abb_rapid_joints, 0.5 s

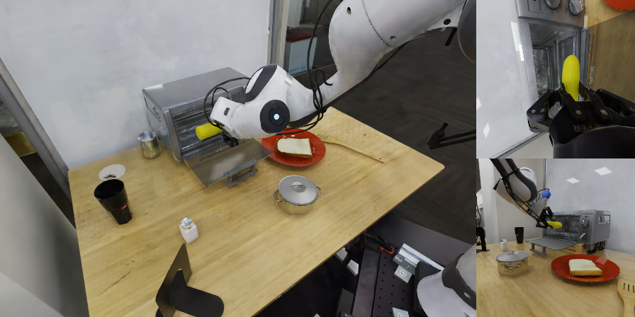R joints 1 23 -11 -110 -118 164 41, 728 -124 167, 72 -42 -55, -49 25 -83, 37. Camera 324 431 615, 39 -65 -65, -86 -51 0
MoveAbsJ [0.6,23.2,-11.0,-109.7,-117.7,163.8,40.9], vmax, fine, tool0;
g_MoveTo 36.9;

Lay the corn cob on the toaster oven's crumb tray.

MoveAbsJ [-3.5,34.7,-9.3,-94.0,-124.7,168.0,46.3], vmax, fine, tool0;
g_MoveTo 0.0;
